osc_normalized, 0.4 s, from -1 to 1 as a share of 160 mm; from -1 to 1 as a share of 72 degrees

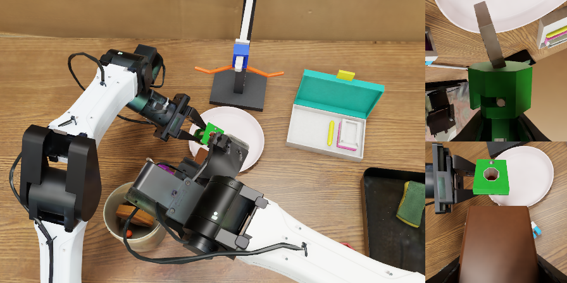R 248 8 248, 65 1 -76, -36 -88 -31, 48. L 383 8 140, -25 -81 -54, 82 -47 33, 24. Camera -2 -2 867, 46 -1 -89, 1 -100 1

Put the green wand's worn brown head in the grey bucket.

[-0.004, 0.002, 0.003, 0.002, -0.001, -0.002, 0.03, 0.006, 0.000, 0.012, 0.000, 0.000, -0.004, 1.00]
